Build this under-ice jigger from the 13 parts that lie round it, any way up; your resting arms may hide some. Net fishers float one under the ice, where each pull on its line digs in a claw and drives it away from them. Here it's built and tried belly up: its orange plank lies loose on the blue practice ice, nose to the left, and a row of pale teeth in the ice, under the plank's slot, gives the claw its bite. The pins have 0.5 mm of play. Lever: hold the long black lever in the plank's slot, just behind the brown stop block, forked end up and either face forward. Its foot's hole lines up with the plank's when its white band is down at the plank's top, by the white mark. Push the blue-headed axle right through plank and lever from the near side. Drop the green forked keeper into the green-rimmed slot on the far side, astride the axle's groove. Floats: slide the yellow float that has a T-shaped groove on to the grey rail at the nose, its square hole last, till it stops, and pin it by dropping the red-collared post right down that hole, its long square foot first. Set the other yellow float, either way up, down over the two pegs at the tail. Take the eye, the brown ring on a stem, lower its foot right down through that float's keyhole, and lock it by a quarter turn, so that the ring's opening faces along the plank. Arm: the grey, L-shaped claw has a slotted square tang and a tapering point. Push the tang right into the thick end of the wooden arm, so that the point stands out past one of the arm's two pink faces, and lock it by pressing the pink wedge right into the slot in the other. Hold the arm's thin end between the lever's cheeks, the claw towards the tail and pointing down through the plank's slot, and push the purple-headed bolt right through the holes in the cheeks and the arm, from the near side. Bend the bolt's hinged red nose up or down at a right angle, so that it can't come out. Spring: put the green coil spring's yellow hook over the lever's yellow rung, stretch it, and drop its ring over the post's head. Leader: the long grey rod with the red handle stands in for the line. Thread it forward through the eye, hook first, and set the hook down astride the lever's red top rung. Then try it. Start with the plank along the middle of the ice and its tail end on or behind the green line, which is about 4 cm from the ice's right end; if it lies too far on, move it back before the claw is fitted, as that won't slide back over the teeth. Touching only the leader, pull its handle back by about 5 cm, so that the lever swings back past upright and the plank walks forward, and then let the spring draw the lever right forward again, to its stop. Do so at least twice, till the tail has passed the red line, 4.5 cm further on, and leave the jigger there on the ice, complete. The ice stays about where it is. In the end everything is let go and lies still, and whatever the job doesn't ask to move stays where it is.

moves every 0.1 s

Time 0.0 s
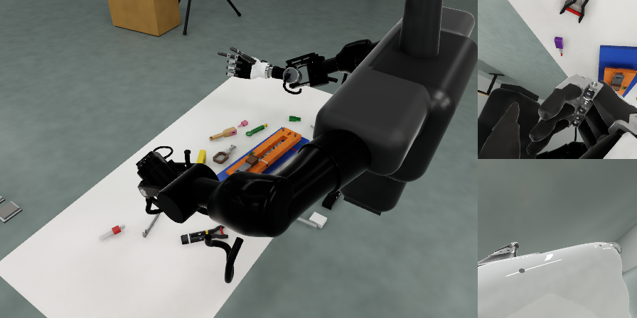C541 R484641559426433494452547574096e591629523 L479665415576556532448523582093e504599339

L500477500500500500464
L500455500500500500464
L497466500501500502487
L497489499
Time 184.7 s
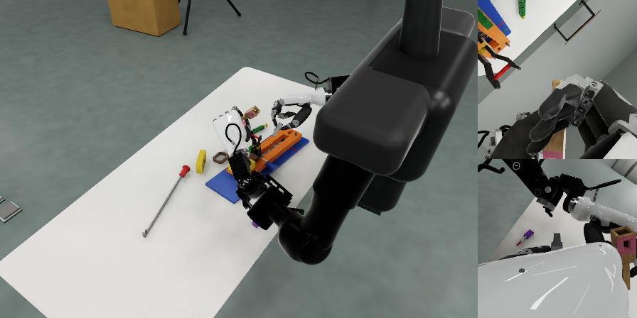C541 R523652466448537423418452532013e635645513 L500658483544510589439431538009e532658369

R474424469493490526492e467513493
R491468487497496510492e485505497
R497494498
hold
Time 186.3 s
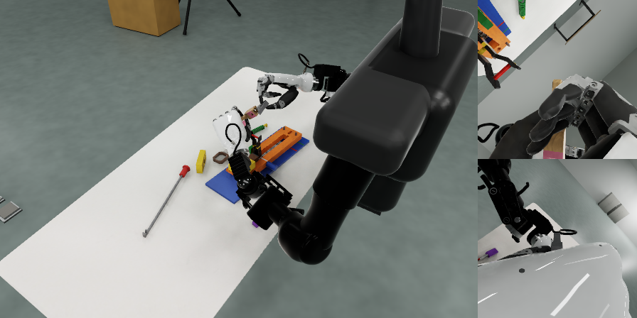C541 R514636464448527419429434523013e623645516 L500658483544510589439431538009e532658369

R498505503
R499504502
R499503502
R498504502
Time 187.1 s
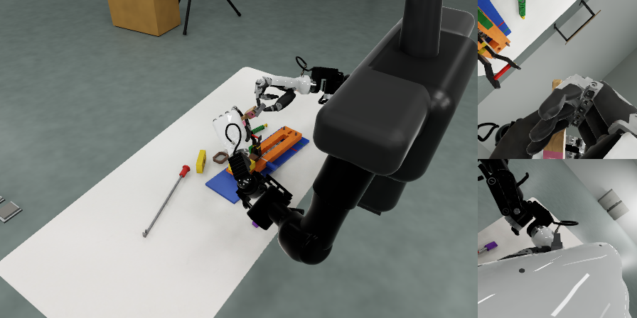C541 R512639466447529420429434523013e622645516 L500658483544510589439431538009e532658369

R497505504
R496504504
R497504503
R497503503
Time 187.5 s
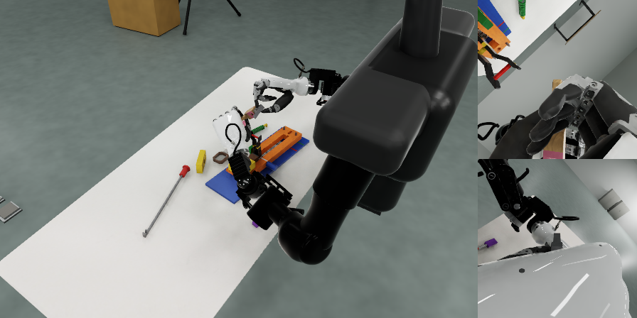C541 R511641467447529420429434523013e622646516 L500658483544510589439431538009e532658369

R497504504
R497504504
R496504504
R496504504
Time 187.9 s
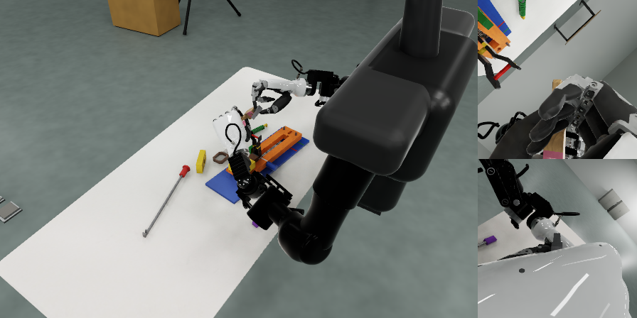C541 R510643469447529420429434523013e621646516 L500658483544510589439431538009e532658369

R497504504
R498502502
hold
hold
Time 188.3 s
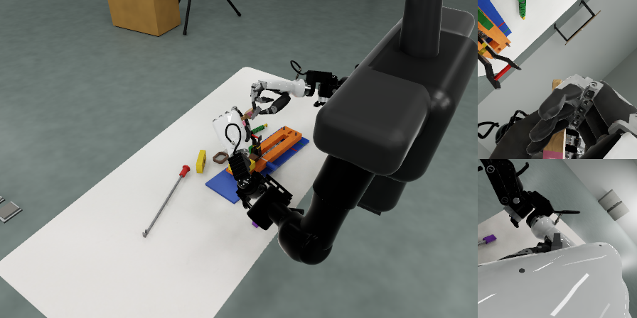C541 R509644469447529420429433523013e621646516 L500658483544510589439431538009e532658369

hold
hold
R500500500
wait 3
R500500500500500500526
R500500500500500500526
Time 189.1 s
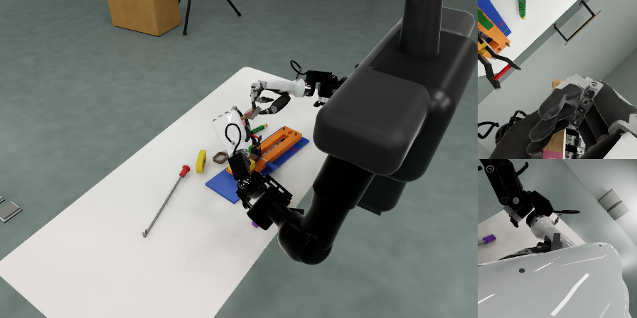C541 R509644469447529420429433523019e621646516 L500658483544510589439431538009e532658369

R500500500500500500515
R501500499500499500505
hold
hold
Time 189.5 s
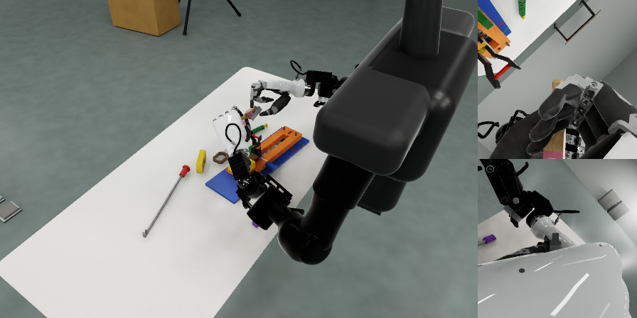C541 R509644469447529420429433523026e621646516 L500658483544510589439430538009e532658369

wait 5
R503498506
R506496510
R507496510
R505498505
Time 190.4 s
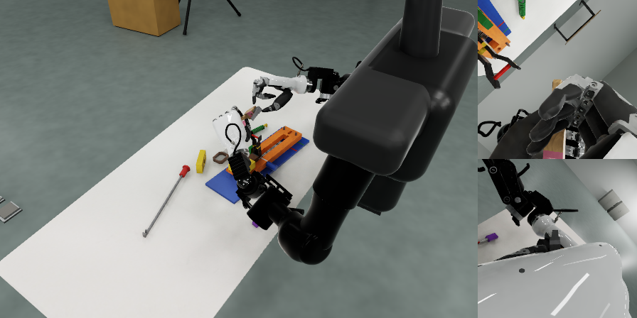C541 R511642473447529420429433523026e623644518 L500658483544510589439431538009e532658369

R504499505
R504498505
R504498505
R504498505
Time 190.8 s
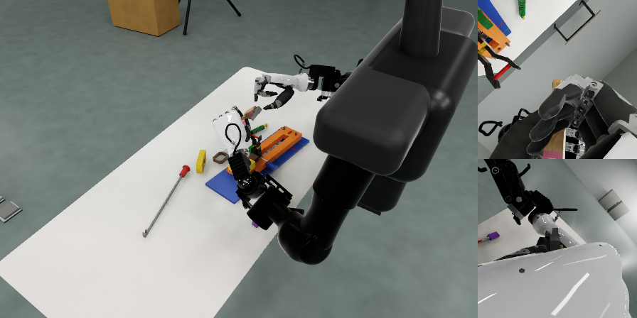C541 R513642475447529420429433523026e624643519 L500658483544510589439431538009e532658369

R505498505
R504498505
R503499502
hold
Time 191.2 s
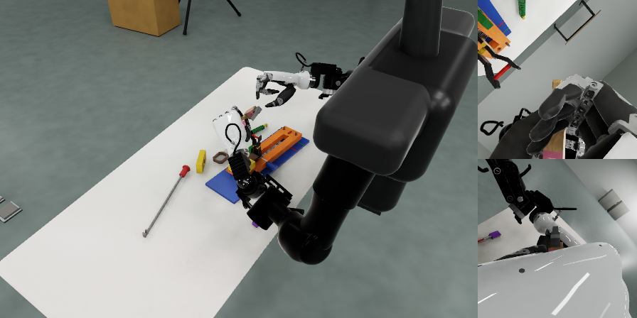C541 R514641476447529420429434523026e626642520 L500658483544510589439431538009e532658369

hold
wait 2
R501506517499504498500e506497502
R502516548497511493500e516490507
R504519558497513492500e518488509
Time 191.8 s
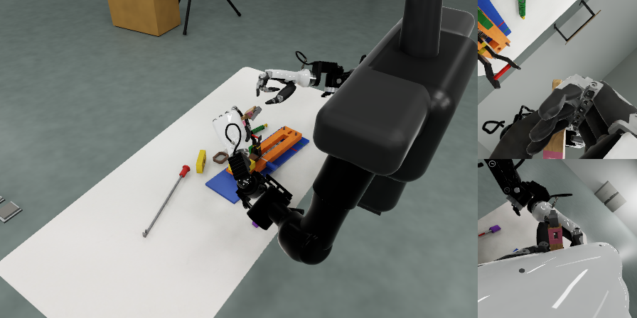C541 R514644487442529424428438531026e629640521 L500658483544510589439431538009e532658369

R503511533499508496500e510493505
R501503508
hold
hold
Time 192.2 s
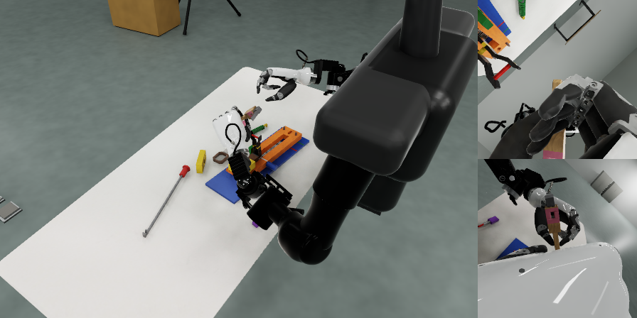C541 R515646493439530426428440535027e631639522 L500658483544510589439431538009e532658369

hold
L500501500496502505497
L500501500491504510497
L499498499490506513497
L498497499490506514497
